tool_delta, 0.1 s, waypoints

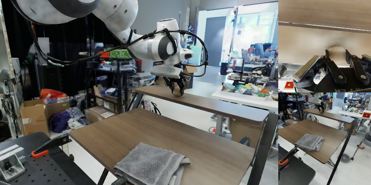R 190 221 807, 25 92 30, -78 0 63, 43. Camera 373, 0 27 96, 100 0 0

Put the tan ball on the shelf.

R501500499500500500527
